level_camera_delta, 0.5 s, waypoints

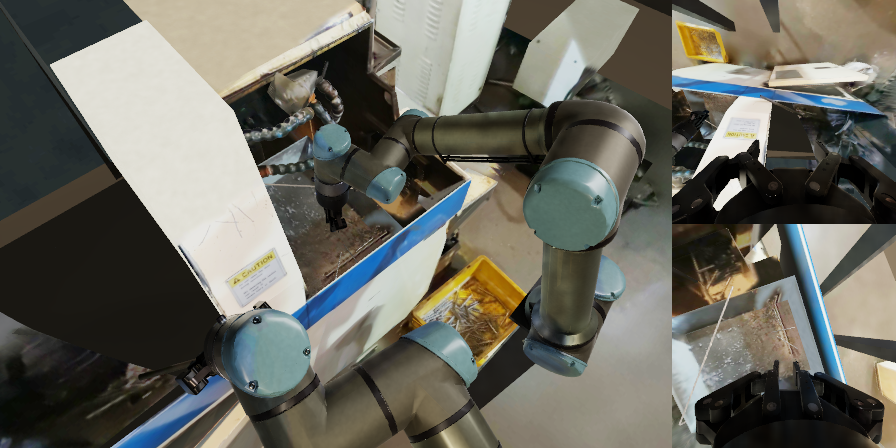R -8 1042 651, 0 100 0, 33 0 -94, 25. L -169 702 230, -36 88 31, -67 -2 -74, 87. Camera 1264, 0 85 53, 100 0 0

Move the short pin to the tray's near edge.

done
